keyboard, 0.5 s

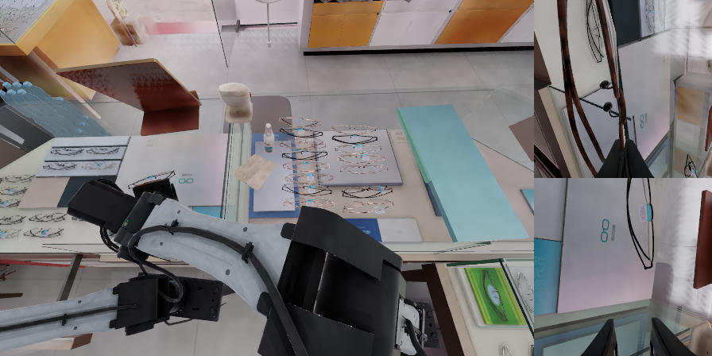R -258 455 183, -32 73 60, -15 -66 73, 22. L -664 497 5, 1 66 75, 11 -75 65, 3. Camera 767, -4 90 44, 100 4 0

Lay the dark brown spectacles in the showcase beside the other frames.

R> a30 f11 w15 i1 q1 j2 x1 L> a9 f63 w7 i1 x3
